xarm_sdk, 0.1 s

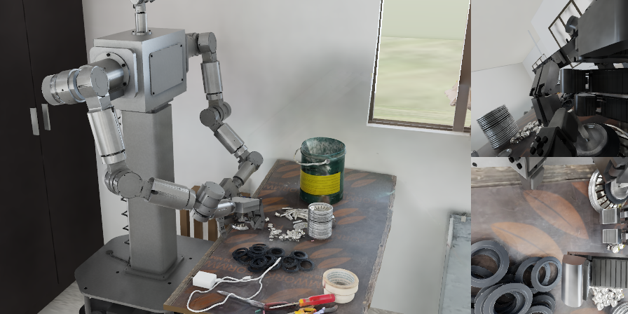R 368 -51 30, -9 0 -100, -71 -71 7, 102, tips -59 -38 150, -91 -153 147, -68 -175 144, -5 -90 64. L 349 29 54, 93 -37 1, -37 -93 1, 0, tips -57 97 112, -55 109 109, -22 99 92, -11 105 33. Camera 951 -1673 926, -33 88 -34, 94 35 0
right.set_servo_cartesian([368.1, -51.1, 30.0, 176.2, 3.7, -45.2])
right.set_gripper_position(702)
right.move_thumb(-59.3, -37.8, 149.9)
right.move_index(-91.5, -153.2, 147.4)
right.move_middle(-68.4, -174.8, 144.3)
right.move_ring(-5.5, -90.1, 64.5)
left.set_servo_cartesian([348.8, 28.5, 54.4, 27.0, -89.1, 131.0])
left.set_gripper_position(0)
left.move_thumb(-57.0, 97.3, 111.6)
left.move_index(-55.0, 109.3, 108.9)
left.move_middle(-22.3, 99.3, 91.9)
left.move_ring(-10.9, 104.6, 32.8)

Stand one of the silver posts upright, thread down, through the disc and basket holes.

right.set_servo_cartesian([368.2, -51.2, 29.9, 176.2, 3.7, -45.3])
right.set_gripper_position(723)
right.move_thumb(-59.5, -38.1, 149.9)
right.move_index(-91.4, -153.0, 147.4)
right.move_middle(-68.3, -174.6, 144.3)
right.move_ring(-5.5, -89.9, 63.8)
left.set_servo_cartesian([348.8, 28.5, 53.3, 33.0, -88.8, 125.2])
left.move_thumb(-57.0, 97.2, 111.8)
left.move_index(-55.0, 109.2, 108.8)
left.move_middle(-22.3, 98.9, 91.4)
left.move_ring(-11.0, 104.6, 32.3)
